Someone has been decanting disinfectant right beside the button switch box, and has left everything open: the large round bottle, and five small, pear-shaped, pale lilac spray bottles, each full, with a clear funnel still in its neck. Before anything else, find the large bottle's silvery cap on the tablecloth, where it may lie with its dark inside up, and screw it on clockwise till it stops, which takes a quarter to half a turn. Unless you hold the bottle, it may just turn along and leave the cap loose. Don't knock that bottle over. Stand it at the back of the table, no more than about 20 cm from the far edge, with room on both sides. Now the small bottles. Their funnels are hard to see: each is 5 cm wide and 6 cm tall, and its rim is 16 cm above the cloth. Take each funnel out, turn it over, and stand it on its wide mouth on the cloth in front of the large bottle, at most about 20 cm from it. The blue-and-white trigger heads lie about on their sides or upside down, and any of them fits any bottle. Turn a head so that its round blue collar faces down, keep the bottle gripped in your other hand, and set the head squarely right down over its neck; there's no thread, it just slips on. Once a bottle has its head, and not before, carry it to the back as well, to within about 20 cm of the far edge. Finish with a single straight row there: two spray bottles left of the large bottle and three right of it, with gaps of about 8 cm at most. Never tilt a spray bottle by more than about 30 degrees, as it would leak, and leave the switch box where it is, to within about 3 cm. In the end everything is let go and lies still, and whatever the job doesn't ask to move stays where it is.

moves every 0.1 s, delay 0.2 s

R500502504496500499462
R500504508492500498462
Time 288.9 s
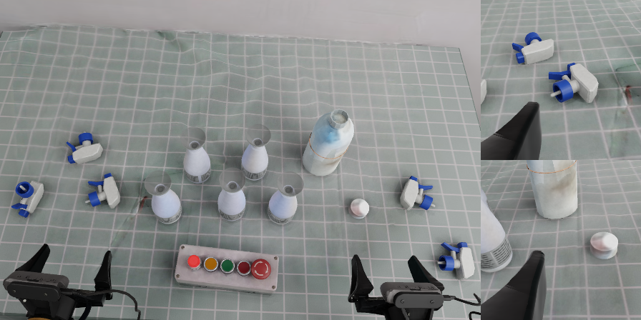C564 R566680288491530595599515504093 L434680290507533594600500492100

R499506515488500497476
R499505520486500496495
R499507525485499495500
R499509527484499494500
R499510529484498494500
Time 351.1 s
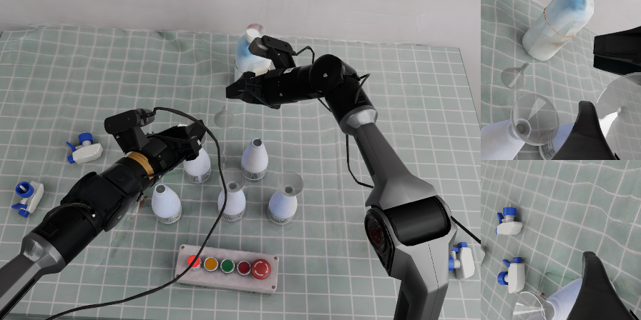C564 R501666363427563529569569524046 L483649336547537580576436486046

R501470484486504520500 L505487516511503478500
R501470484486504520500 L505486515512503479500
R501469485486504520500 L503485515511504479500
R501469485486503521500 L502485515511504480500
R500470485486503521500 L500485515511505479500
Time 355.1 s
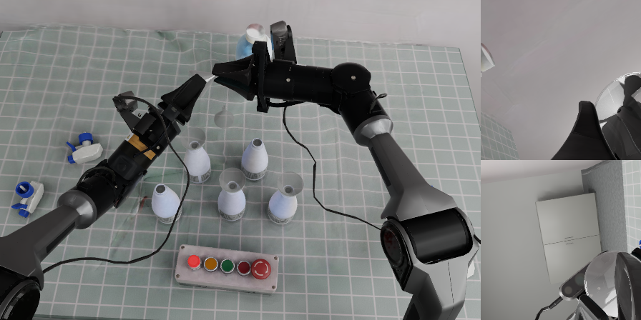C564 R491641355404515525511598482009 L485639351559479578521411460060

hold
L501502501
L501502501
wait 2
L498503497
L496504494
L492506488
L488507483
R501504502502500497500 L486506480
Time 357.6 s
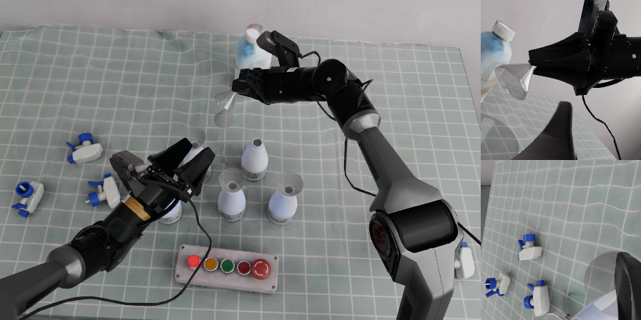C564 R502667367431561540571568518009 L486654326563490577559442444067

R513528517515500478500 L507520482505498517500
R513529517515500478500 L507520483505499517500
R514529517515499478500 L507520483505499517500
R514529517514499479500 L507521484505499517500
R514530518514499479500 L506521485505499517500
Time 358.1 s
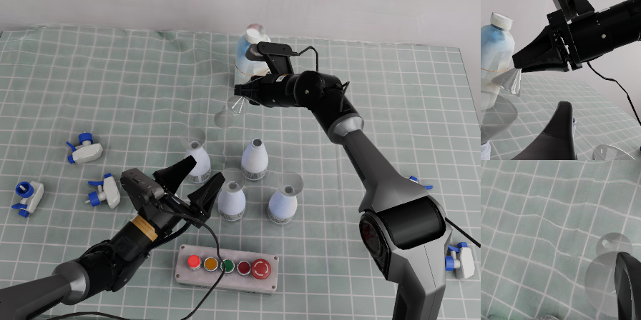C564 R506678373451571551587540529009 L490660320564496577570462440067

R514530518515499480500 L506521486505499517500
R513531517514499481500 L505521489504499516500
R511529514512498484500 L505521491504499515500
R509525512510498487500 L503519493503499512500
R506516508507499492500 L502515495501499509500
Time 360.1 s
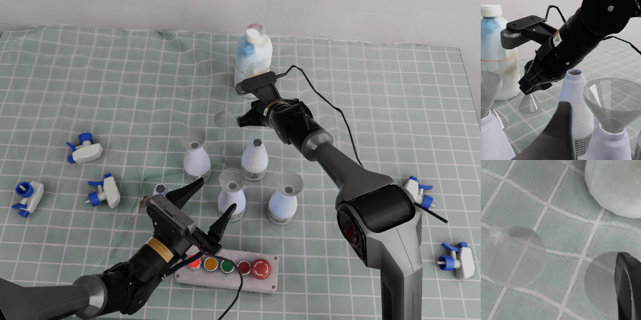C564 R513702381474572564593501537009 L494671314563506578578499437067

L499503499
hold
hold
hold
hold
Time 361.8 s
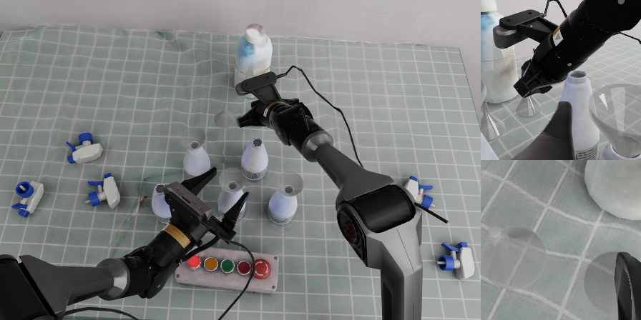C564 R513702381474571565593500537009 L500674321562508578579500438067

L503498506
L501498504
L501498504
L501498504
L501498504
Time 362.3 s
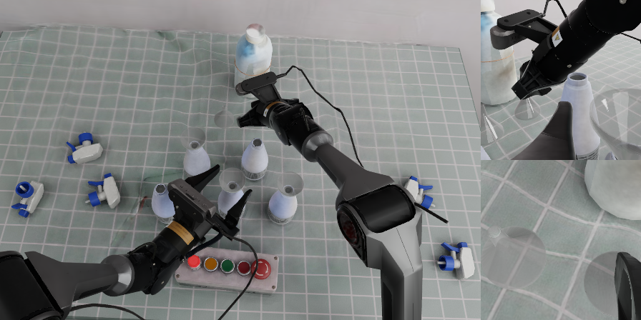C564 R513702381474571565593500537009 L501674322562508578579500438067

L501498502
L500499501499500500473
L500500501499500500473
L500499500500500500485
L500498500500500500495
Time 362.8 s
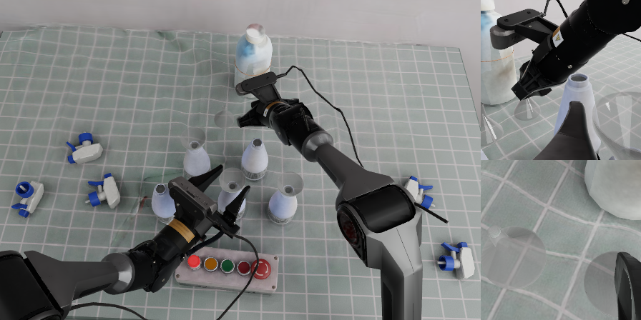C564 R513702381474571565593500537009 L501674323562509578578499438046

L500499500500500500495
L500499500500500500495
L499499500501500500505
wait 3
R500500500500500500520 L500493500
R500500500500500500520 L500487500
R499500500501500500513 L500478499
R499498501 L500471499
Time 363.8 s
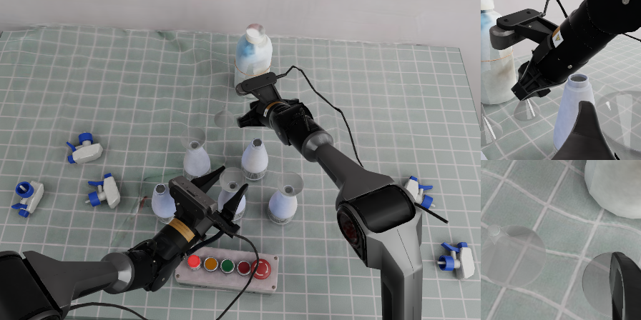C564 R514703380474572564593500537027 L502672323562508578578499438046

R501494498 L500468500
R502490495 L500467500
R505484490 L500468502497499498500
R506479487 L500468504494498496500
R505471492503501504518 L500470509490497491500
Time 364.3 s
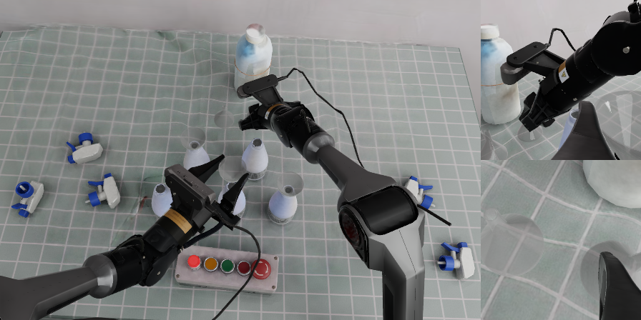C564 R515701377475573564593500537027 L501659323562508578579498438046

R503465498504503507518 L499473514486496488500
R500461499506505512510 L499476516484496485500
R498461496508507515500 L498478517483495484500
R498464491509507518500 L498479517483495483500
R498466487510506520500 L498479517483496483500
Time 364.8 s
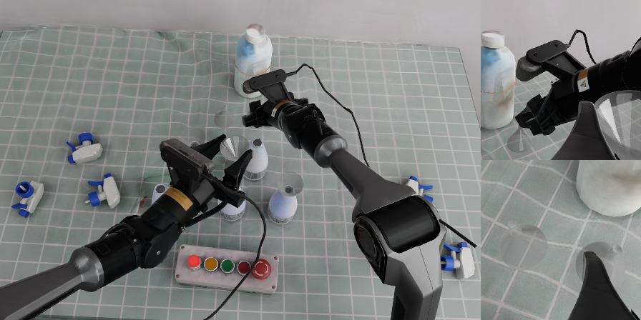C564 R516690375471567569594506534045 L502649329559513580580477444046

R499468483511504519500 L498479518483496483500
R499468482511504520500 L499481518483496483500
R500468480510503521500 L500483518482496483500
R499468479510502522500 L501487519482497483500
R499468478510501521500 L502490519482498483500
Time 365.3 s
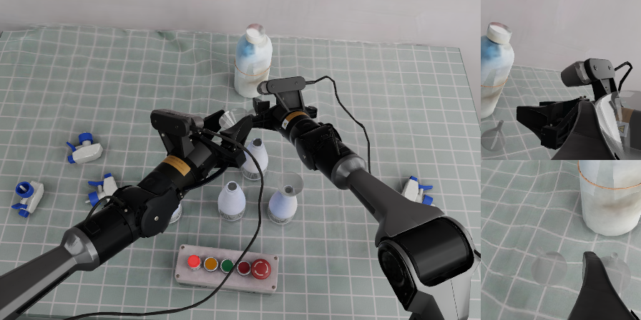C564 R517679368464549579593524528045 L501639336557517580575449458046

R501468478510500520500 L502492519482498483500
R503468478510500520500 L503494519482498483500
R504468478509499521500 L504495520482498482500
R504469477509498521500 L506498520482498482500
R505469477509498520500 L507500520483499482500
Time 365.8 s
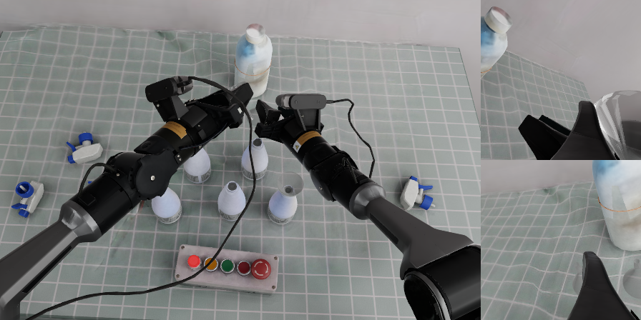C564 R517668358454528584584545531045 L501633344558523578562425476046

R506469477510498520500 L508502519483499482500
R506469477510498520500 L509504518483499483500
R507469477510498520500 L511506516483500483500
R508469477509498520500 L513508515483500482500
R509469478509498520500 L515511511483500483500
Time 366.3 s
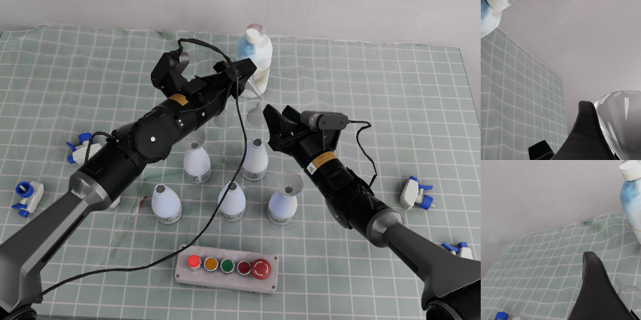C564 R519656347448503585568562539045 L504633353562527574540408500046

R509469479509498521500 L517513508483500482500
R509469480509498521500 L520515501484500484500
R509469481509498521500 L521516496485500485500
R503472492507498517500 L515511495489500490500
R497476502505499513500 L512507495494501495500
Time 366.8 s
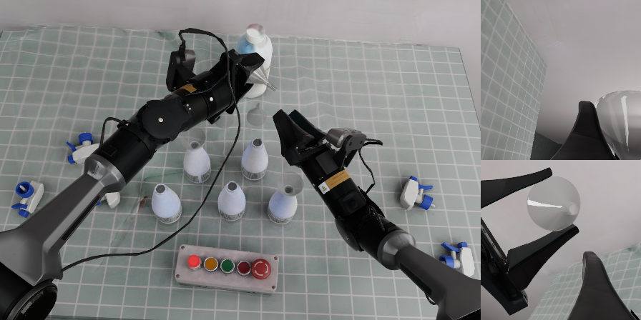C564 R522647340447482583551571548045 L508637356565529570521404519046

R493482510503500508500 L508506497497501499500
R491487514502500504500 L506506498
R492491514 L506506498
R493495511 L506505498
R493497510 L505504498
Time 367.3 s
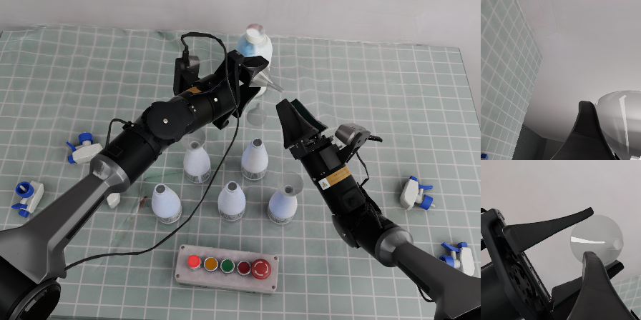C564 R520640342449472581544573552045 L510638355566529569517404524046

R493498510 L503503499
R494497510
R495498509
R495498508
R495498508
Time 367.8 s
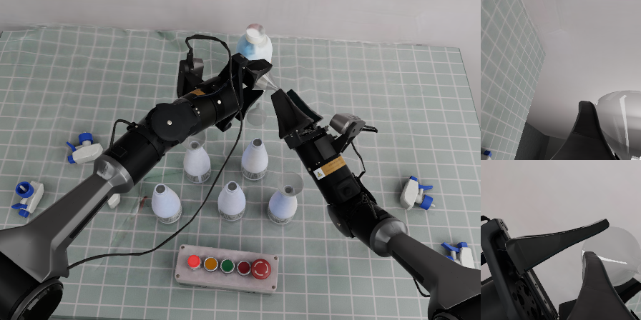C564 R518639345449472581544573553045 L511639354567530568518405525046

R496499507
R497499505
R498500503
R498500503
R498500503
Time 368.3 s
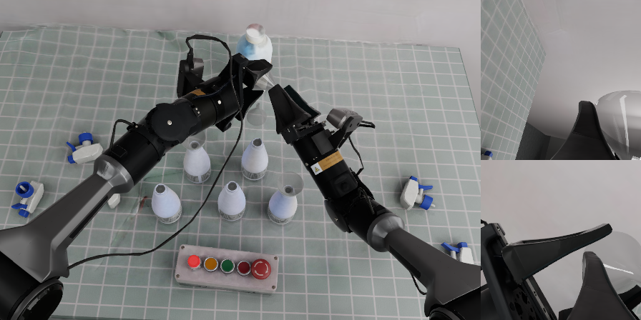C564 R518639346449472581544573552045 L511639354567530568518405524046

R498499503
R499499502500500501460
R499499501500500501460
R500500501500500501474
R500500500500500501494
hold
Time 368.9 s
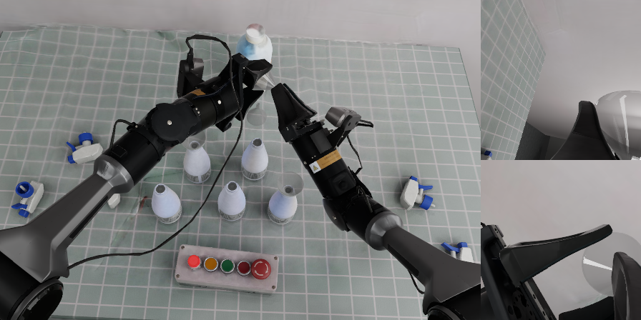C564 R517639347449472581543574552009 L511639354567530568518405524046

hold
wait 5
L500500500500500499522
L500500500500500499522
L500500500500500500514
hold
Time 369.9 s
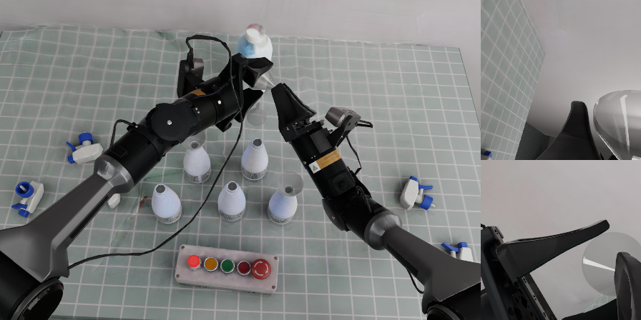C564 R517639347449472581542574552009 L512639354567530568517405525066

hold
hold
hold
hold
hold
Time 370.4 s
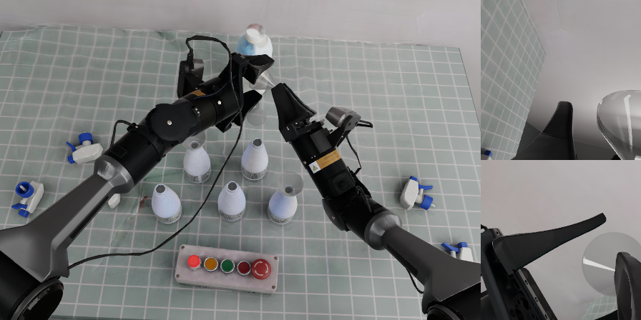C564 R517638347449472581542574552009 L511639354567530568518405525067

L497497497
L494496494
L489494488
L484490483
R499504502499501496500 L481489481501500501500
R499508503497501494500 L480490481501501502500
R498516507493503488500 L480498484501503508500
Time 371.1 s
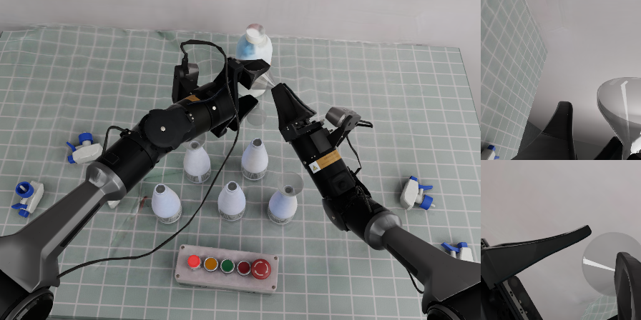C564 R517639347449473582543574552009 L508637349567530568518405525067

R498522510490503484500 L480506488501505513500
R498524512488504481500 L482512490502506516500
R499523511488504480500 L483515492502506518500
R499523511489503479500 L484515493502505518500
R499523511489503479500 L485514493502505518500
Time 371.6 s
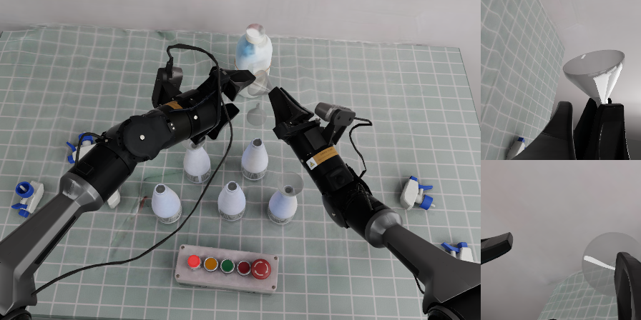C564 R517648351449493586559570540009 L502640345566539564534408520067

R500524511488503479500 L485513494501505518500
R500526511488502479500 L485513494501505518500
R502528512487502480500 L485511494502505518500
R503529512486502480500 L485509495502505517500
R504529512486501480500 L485507496502505517500
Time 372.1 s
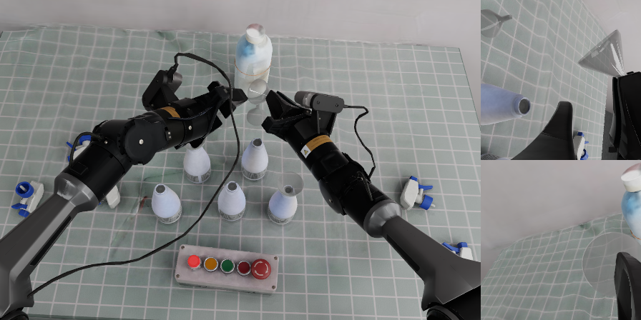C564 R517656355454521586578556528009 L497648342559554559559420514067

R504529512486500480500 L485507496502504517500
R506530512485499480500 L485507496503504518500
R508529513486499480500 L486508496503504518500
R510529513485497480500 L487508496502505518500
R511529512485497481500 L488508495502505517500
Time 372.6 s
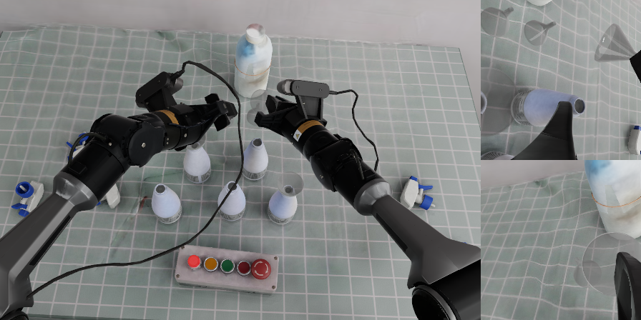C564 R518667360462548579590538520009 L491653341548566558578438507067

R513530512484496482500 L489509495502505517500
R514529512484496482500 L489510495502505518500
R515529512484495482500 L489511495501505519500
R515529511484495482500 L489512496501504519500
R516531510484494482500 L489513496501504518500
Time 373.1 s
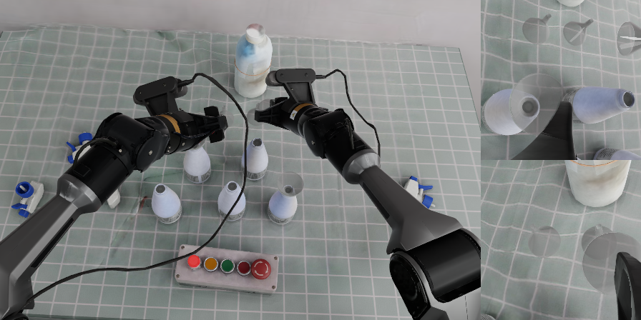C564 R522678365472571565596519520009 L487658339535575557591459498067

R517532510484494483500 L489513497501504518500
R516533507485494484500 L489514497500504517500
R515531505487495486500 L490514496499503515500
R513527503490496488500 L492513496499502513500
R510518501493498492500 L494511497499501509500
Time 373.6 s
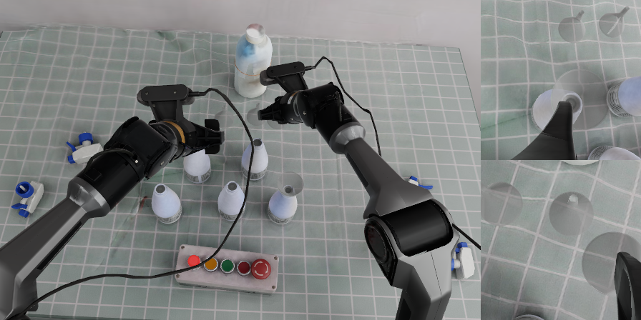C564 R526691369483587546596505526009 L483661338521579558598481490067

R508514500496500495500 L495510497499501508500
R506512500498501497500 L495509498499501507500
R506511500 L495509497499501506500
R505511500 L496508497498501506500
R505512500 L496508497498501505500
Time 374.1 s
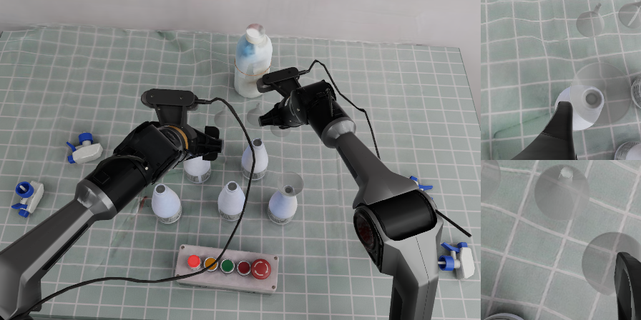C564 R527698369487590541596500529009 L481663338514580558599492488067

R505512500 L496508498499501505500
R505512500 L497507498499501505500
R505510500 L497507498499501505500
R505507500 L498506498499500504500
R505505500 L498505498499500503500
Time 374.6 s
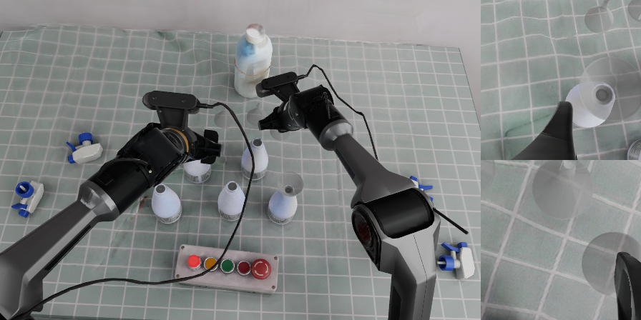C564 R527701369487590541596500530009 L480665337511581558599497486067

R505503500 L498505498
R505503500 L498505498
R505503500 L498505499
R505502500 L499503499
R505502500
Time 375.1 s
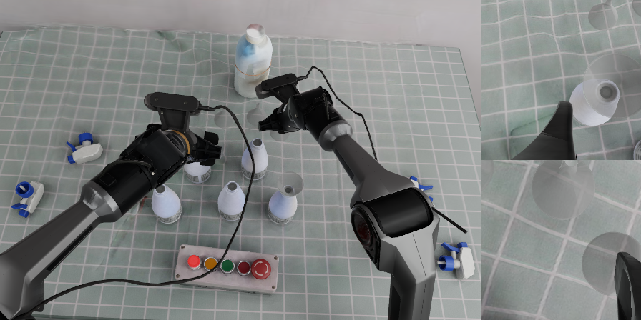C564 R527702370488590541596500529009 L480666337509581557599499486067

R504501499
R502501499
hold
hold
hold
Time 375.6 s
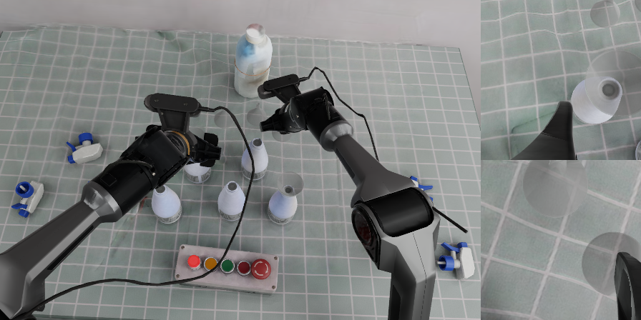C564 R529702369489591541596499528009 L480666337509582557599499486067

L501507507
L501512512
L502515515
L501510512
L499507511
L499506510
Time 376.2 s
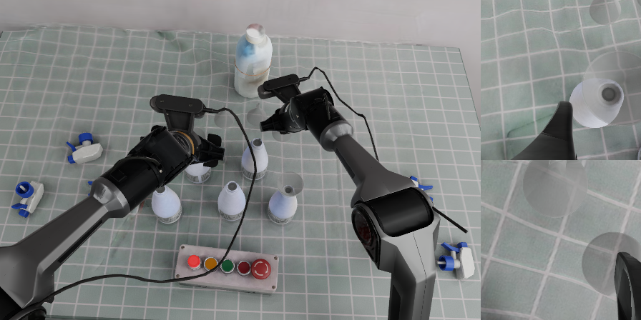C564 R529702369489591541596499528009 L481671339508582556599500485067

L499506511
L499506510
L499506510
L499506509
L499506509
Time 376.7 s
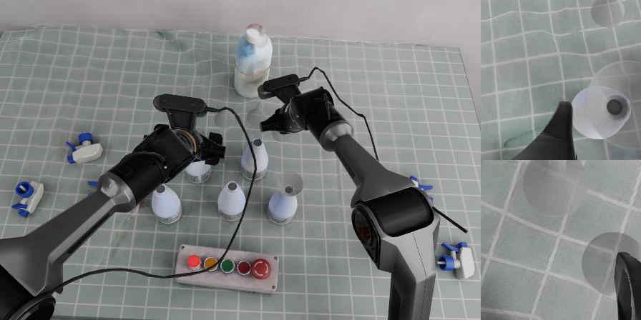C564 R529702369489591541596499528009 L481674341508582556599500485067

L498503508
L498501506
L498499505
L498498504
L498499504
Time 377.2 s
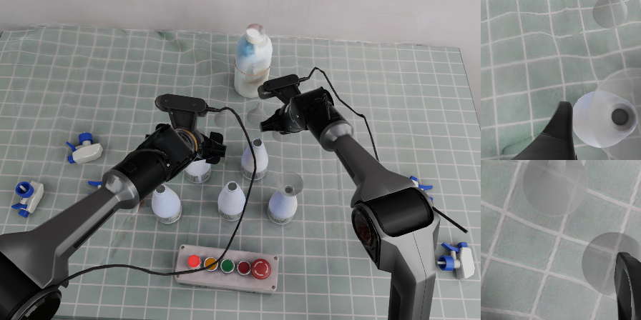C564 R529702369489591541596499528009 L482676343508582556599500485067

L498499504
L499499503
L500499502501499499473
L500500501500499500473
L500500500500500500485
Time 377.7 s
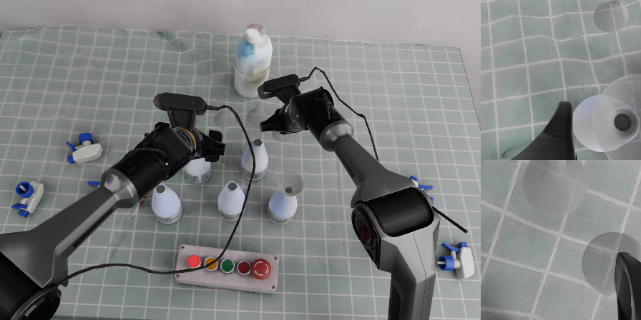C564 R529702369489591540596499528009 L481675344509582557599499486051

L500500500500500500494
L500500500500500500494
L500500500500500500494
L500500500500500500504
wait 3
R500500500500500500520 L500493500
R500500500500500500520 L500487500
R500500500500500500513 L499476500
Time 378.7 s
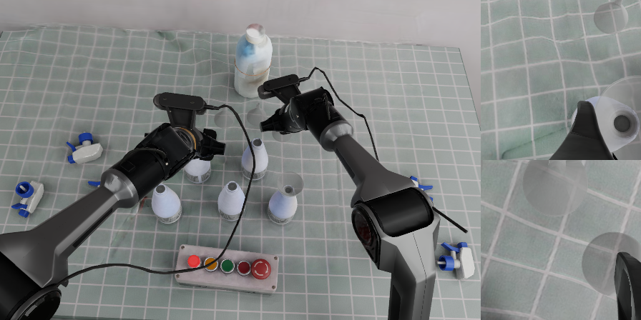C564 R529702369489591540596499528021 L481675344509581557599499486047

L500468499
R501495497 L500463498
R502490495 L499461497
R503482491 L499462497502499495500
R504477488 L499464497505498491500
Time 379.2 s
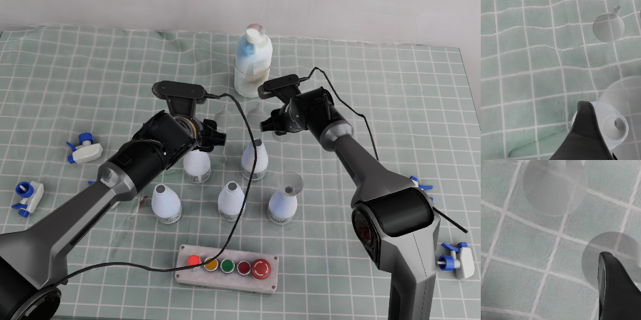C564 R529700369489591541596499528028 L481665345508582557599500487047

R499472486498500505518 L498470499508496486500
R494469486496500511518 L498474501511495482500
R486468486494499516509 L499478502512495479500
R482468488494499520500 L499481502513495477500
R479467490494499521500 L499481502513495477500
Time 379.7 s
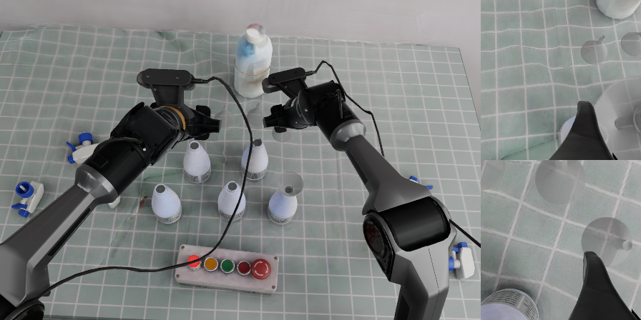C564 R528690364481590538596508527045 L480657345517574565598485490047

R477468491494499522500 L499481503513495476500
R477469492494498522500 L499480503513495477500
R477469492494498522500 L498480503513495477500
R477469492495498522500 L498480502513495476500
R477468492495498523500 L497479502514495476500
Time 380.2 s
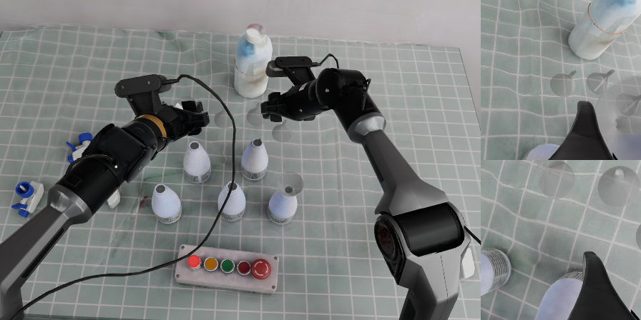C564 R520679361456584531589537526045 L479653347532557576591458493047

R477468492495498523500 L496479502514495476500
R478467493495498523500 L495479503514496476500
R478467493495498522500 L494479502513496477500
R478467493495498522500 L494478502513496476500
R478467493494498523500 L493478501514497477500
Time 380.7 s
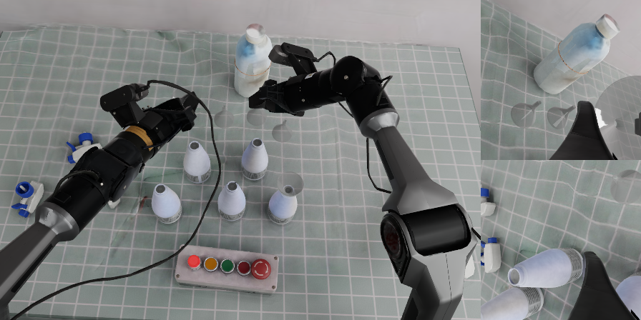C564 R511668359433569525574564522045 L477649349540534585574433492047

R478467493494498523500 L493478501514497478500
R478468493494498523500 L492478501514497477500
R478469493494498523500 L491479502513496477500
R478470493494498523500 L490482502513496477500
R478471493494498523500 L489485503512497477500
